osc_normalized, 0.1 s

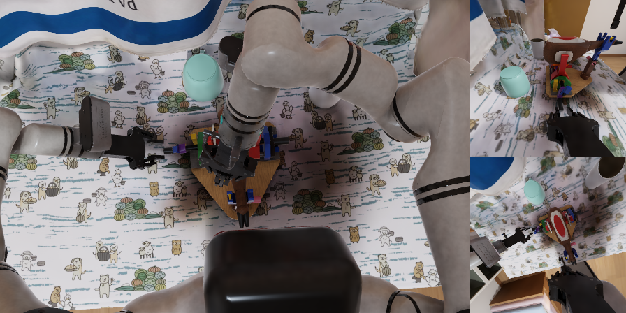R 219 40 270, -29 20 -94, -34 -93 -9, 11. L 323 187 49, 3 -71 -71, -100 -4 0, 29. Camera 109 28 964, 20 -1 -98, -7 -100 0

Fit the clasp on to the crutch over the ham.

[-0.022, -0.026, -0.005, -0.041, 0.021, 0.164, 1.00, 0.000, 0.000, 0.000, 0.000, 0.000, 0.000, 0.07]
